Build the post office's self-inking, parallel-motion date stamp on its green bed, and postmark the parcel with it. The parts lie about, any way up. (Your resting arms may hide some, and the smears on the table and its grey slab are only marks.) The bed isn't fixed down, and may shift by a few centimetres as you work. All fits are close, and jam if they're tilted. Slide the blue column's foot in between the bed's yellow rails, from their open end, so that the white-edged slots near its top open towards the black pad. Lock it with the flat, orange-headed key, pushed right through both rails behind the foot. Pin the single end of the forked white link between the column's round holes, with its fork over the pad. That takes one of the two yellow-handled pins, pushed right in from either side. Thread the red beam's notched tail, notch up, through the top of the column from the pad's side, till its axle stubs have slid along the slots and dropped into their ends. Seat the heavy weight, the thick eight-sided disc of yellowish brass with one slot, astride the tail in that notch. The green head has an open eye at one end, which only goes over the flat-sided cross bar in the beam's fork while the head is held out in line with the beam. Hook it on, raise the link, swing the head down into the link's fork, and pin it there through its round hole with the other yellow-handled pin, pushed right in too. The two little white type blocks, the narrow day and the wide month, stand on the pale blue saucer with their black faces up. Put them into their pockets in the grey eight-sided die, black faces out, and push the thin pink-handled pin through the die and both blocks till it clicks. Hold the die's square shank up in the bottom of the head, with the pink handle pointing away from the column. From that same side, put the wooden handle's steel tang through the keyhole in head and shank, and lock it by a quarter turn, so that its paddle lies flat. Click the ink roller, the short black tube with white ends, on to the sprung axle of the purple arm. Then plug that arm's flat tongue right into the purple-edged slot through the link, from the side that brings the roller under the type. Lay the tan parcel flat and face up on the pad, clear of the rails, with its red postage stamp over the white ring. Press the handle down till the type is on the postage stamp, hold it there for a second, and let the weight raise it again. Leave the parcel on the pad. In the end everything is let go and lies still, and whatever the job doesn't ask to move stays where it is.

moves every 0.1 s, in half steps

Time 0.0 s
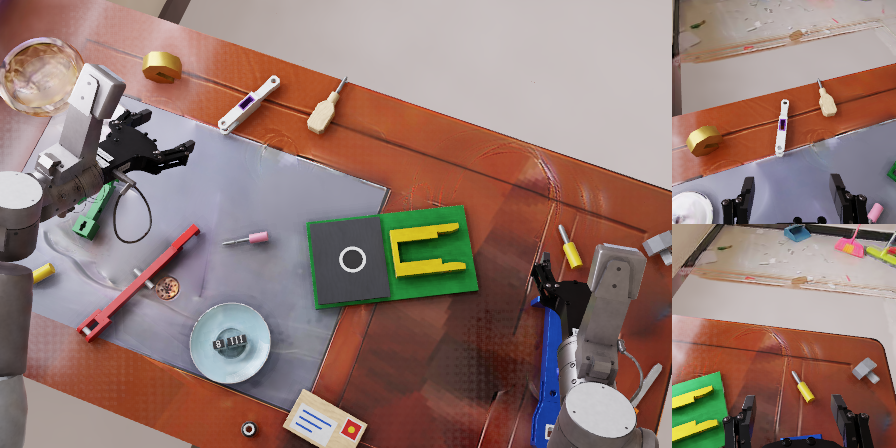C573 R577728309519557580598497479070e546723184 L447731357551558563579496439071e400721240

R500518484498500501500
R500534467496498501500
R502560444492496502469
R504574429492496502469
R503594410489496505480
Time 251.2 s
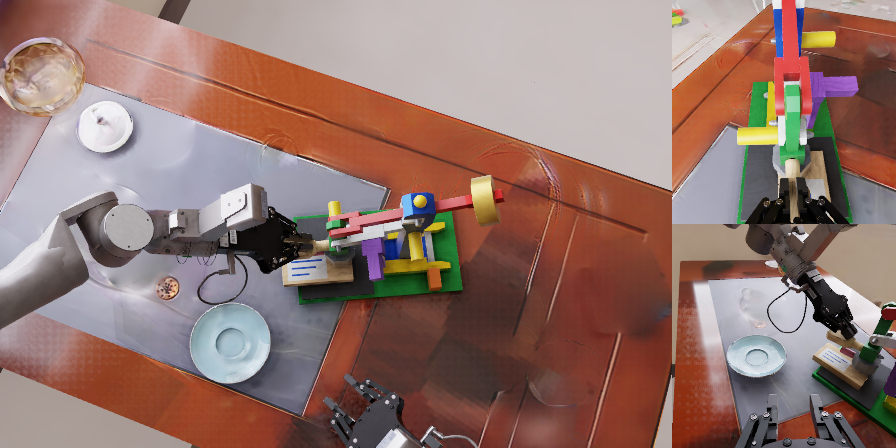C573 R502744272432534566566489574030e600680185 L494755323587550507508500400006e375693272

L499510496
L497504497
L497504497
L497506497
L497506497
L497506497
L497506497
L497506497
L497504497
L498504499
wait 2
L498504499
L498504499
L498504501
L498504501
L498514501
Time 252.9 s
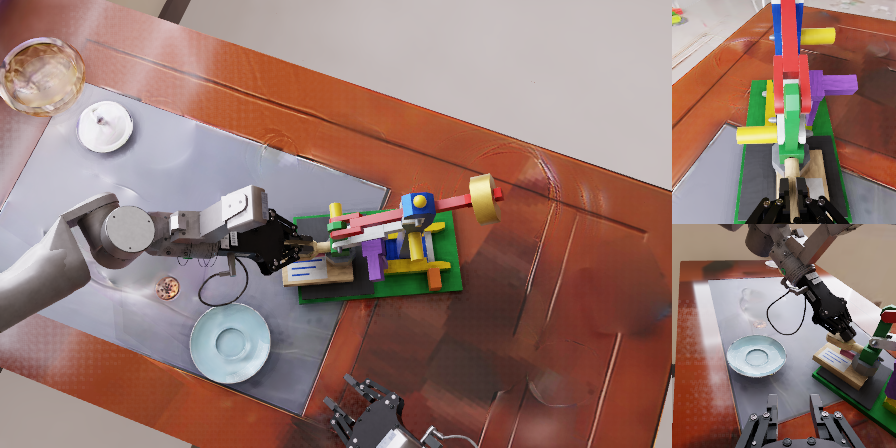C573 R502744272432534566566489574030e600680185 L494756323587549507508500400006e376694271

L498516501
L498516499
L495516497
L495514497
L495514497
L495514497
L495512497
L495512497
L495512497
L495512497
L495512497
L495512497
L495512497
L495512497
L495512497
L495512497
L495512497
L500500500500500500500
hold
L498500501
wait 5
L491486498
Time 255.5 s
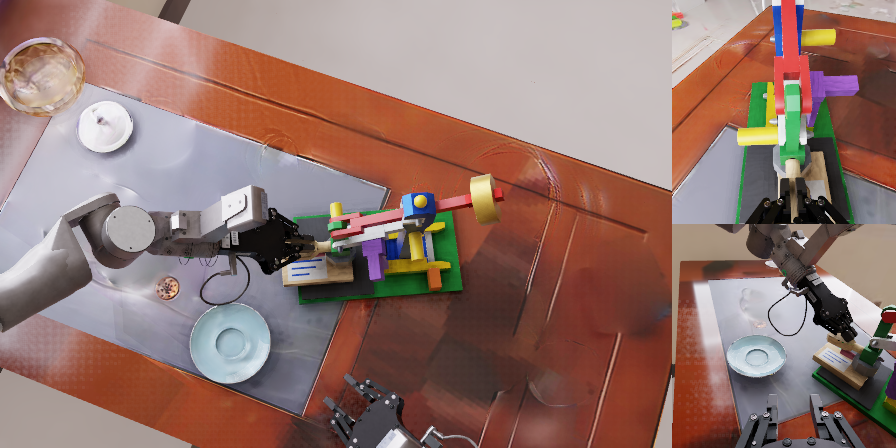C573 R502744272432534566566489574030e600680185 L495755323587549507508500400005e376694271

L484470496499500504500
L485460498
L490454501
L494454502
L496452501
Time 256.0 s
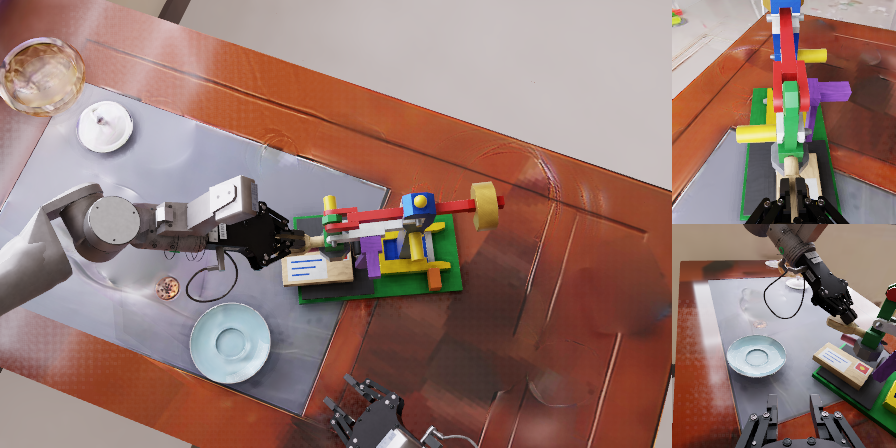C573 R502744272432534566566489574030e600680185 L492746322586550506507499400005e372688271

L501452502
L505452503
L509452504
L511452503
L514450505
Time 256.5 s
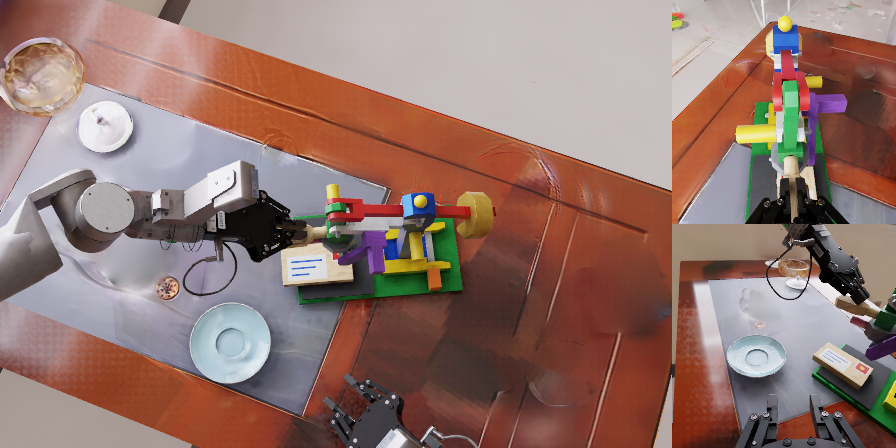C573 R502744272432534566566489574030e600680185 L493736322586551506507499400005e369684272

L516452504
L497442503e488486495
L477432500e476466488
L444424498
L420424494
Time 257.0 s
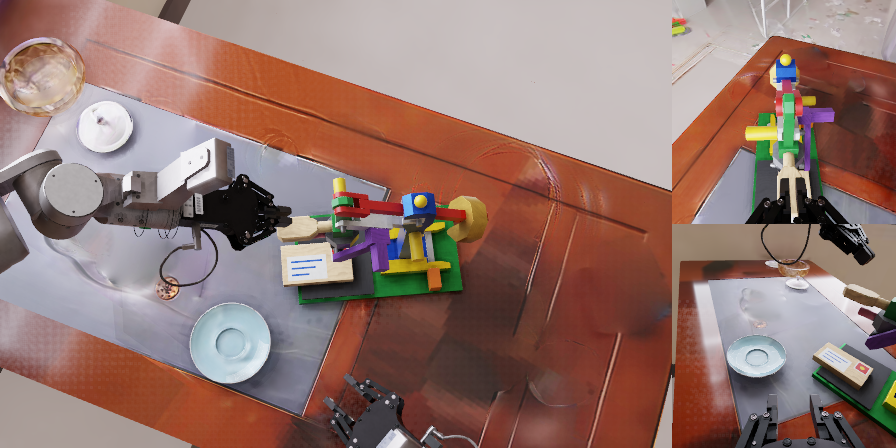C573 R502744272432534566566489574030e600680185 L486720322587550506508499400005e365676270

L446456498
L483488498
L503496495
L503494497
L503494497
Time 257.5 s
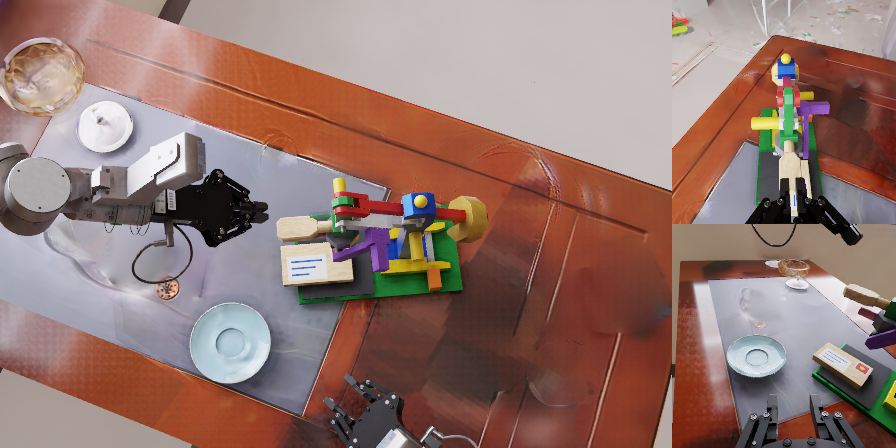C573 R502744272432534566566489574030e600680185 L482717322586551506508500400005e361667268

L500496500
L500496500
L502496499
L502496499
L502496501
